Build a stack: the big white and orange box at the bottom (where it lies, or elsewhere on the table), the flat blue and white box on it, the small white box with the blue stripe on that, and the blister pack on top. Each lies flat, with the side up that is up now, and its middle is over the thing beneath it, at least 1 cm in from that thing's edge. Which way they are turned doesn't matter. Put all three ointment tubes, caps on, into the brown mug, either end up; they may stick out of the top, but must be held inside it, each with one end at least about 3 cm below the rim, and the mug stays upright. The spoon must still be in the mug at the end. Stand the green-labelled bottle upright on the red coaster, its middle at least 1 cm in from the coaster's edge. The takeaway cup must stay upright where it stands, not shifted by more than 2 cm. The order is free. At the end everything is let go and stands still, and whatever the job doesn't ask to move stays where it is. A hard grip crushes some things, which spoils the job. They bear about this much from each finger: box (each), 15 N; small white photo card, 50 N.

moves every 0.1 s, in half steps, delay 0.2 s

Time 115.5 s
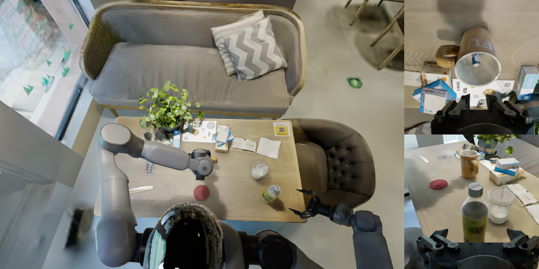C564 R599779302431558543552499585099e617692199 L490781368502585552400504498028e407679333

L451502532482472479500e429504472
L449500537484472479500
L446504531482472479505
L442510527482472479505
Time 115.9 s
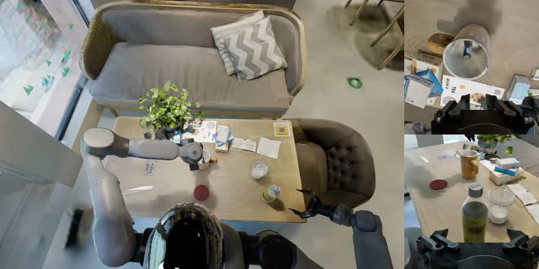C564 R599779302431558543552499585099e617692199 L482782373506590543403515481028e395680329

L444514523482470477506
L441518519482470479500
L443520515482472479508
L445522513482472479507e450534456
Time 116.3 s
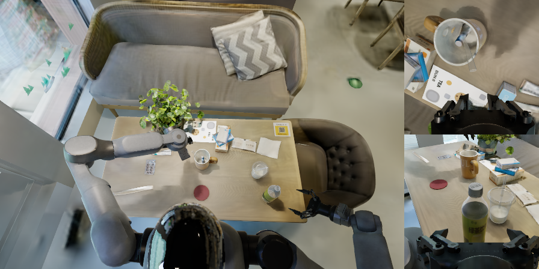C564 R599779302431558543552499585099e617692199 L470785377512594531412525459034e382684321

L441526509482470479505e454536456
L442530507480470480500
L442530505480472480500
L442530505482472479500
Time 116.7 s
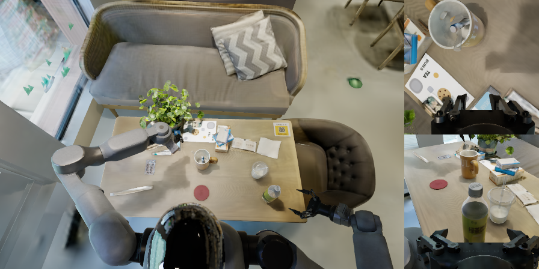C564 R599779302431558543552499585099e617692199 L458790378523595520429530437040e372690311

L442532503482470479500
L444534501482470479500
L442534501482470481500
L440534499480472482500
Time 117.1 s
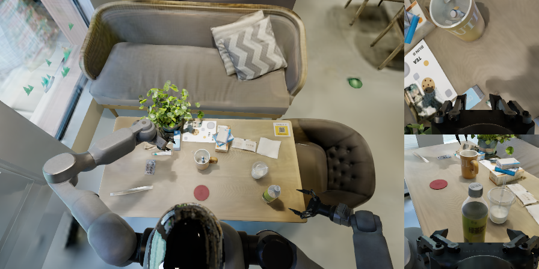C564 R599779302431558543552499585099e617692199 L449796377533593513446530422040e367693305

L442534501482472479500e483528467
L438536503482470479500e483530469
L440536499480470482500
L440534501480470482500
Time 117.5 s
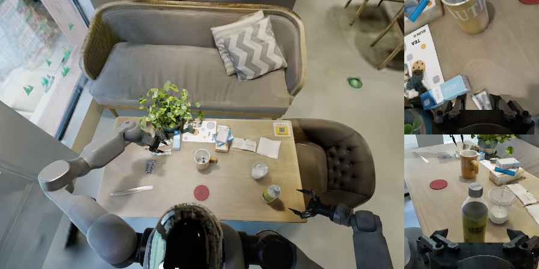C564 R599779302431558543552499585099e617692199 L438802376545589508467525409040e363697299

L438532501480470482500
L434534502481472484500
L456522504489484491500
L462518505491484491500
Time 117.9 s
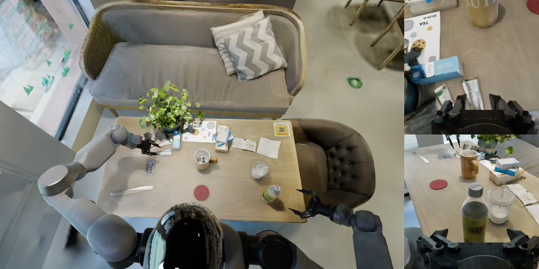C564 R599779302431558543552499585099e617692199 L426808375556582506490514401040e362701296

L470514505489484487500
L460522503489484491500
L472514506494488495500
L480510504494490495500
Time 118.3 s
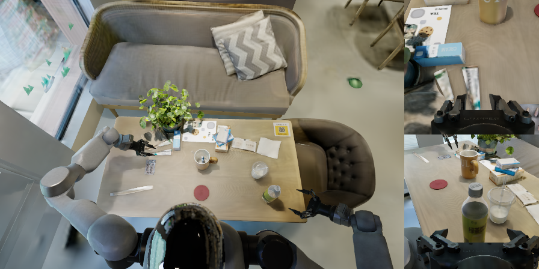C564 R599779302431558543552499585099e617692199 L421811376562578506500508400040e362703295

L486508501494492495500e504520498
L484510501496494496500e504520498
L486510503496494496500
L490508503496494496500
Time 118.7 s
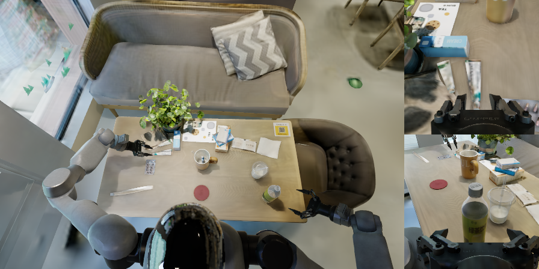C564 R599779302431558543552499585099e617692199 L417812376565576507506503400040e363706295

L490508501496494496500
L488506501496494496500
L490506501
L496504502
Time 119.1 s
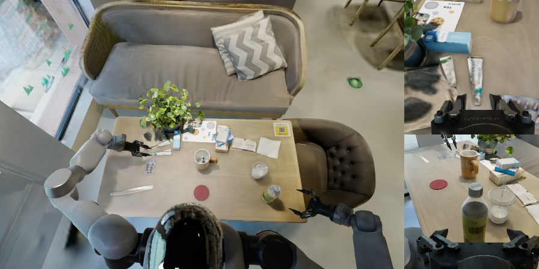C564 R599779302431558543552499585099e617692199 L415813377566575507510501401040e363707295

hold
hold
hold
hold
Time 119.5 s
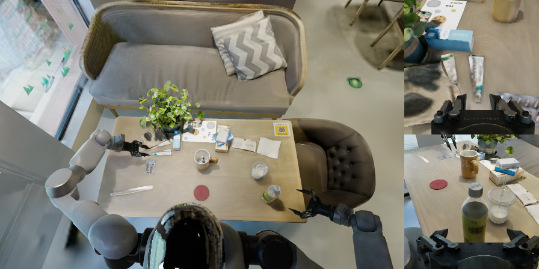C564 R599779302431558543552499585099e617692199 L415814377566575507511500401040e364708296

L506510499
L510520499
L516528501
L514530501500498498500
L512526499
L508522499
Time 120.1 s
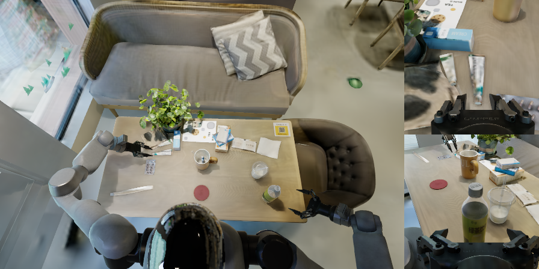C564 R599779302431558543552499585099e617692199 L418818377567574508511500401040e366710297

L510514501
L508512499
L506512499
L504512500
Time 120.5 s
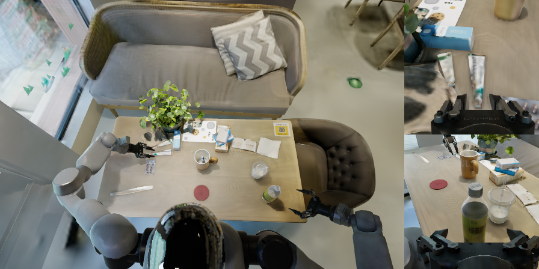C564 R599779302431558543552499585099e617692199 L420821377567573508512500401040e367712298

L502512498
L498514498
L498512498
L498508498498500502492
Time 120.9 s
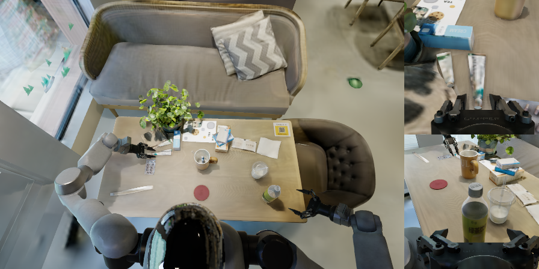C564 R599779302431558543552499585099e617692199 L421822377567573508512500401040e368713298

L498508498498500502492
L498508498500500502484
L498508496500500500484
L498508496498500500484
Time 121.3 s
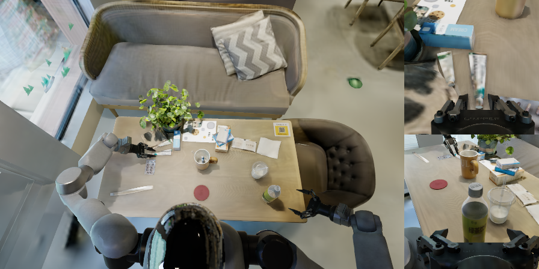C564 R599779302431558543552499585099e617692199 L421823378567573508512500401031e368713299

L496508496498500502485
L496506496498500502487
L495506494498500502489
L495506494500500502493
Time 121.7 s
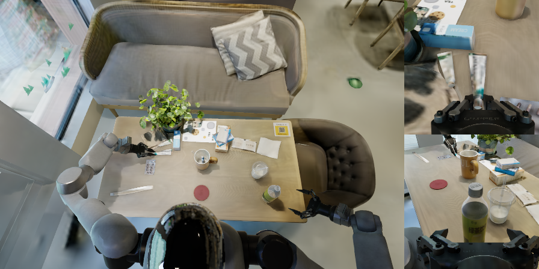C564 R599779302431558543552499585099e617692199 L421823378568573508512500401017e369714299

L497506494500502502493
L497506494498502502493
L495506494
L495506494
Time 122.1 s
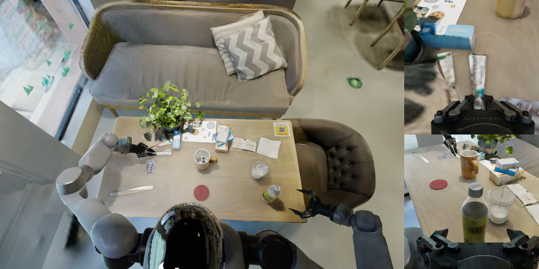C564 R599779302431558543552499585099e617692199 L421823378568573508511500401017e369713299

L497506494
L497506494
L497492494
L499480494
L509460493506506505490
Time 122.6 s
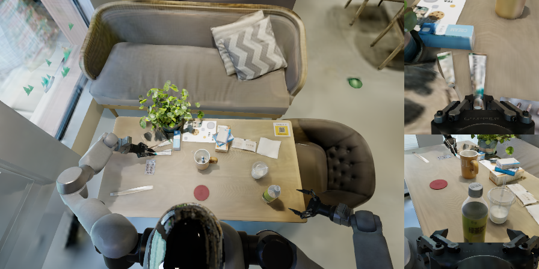C564 R599779302431558543552499585099e617692199 L421823378567574507511499401017e368712298

L522442498513512507490
L544432494517520511490
L555432489519526516490
L563432490521528516490
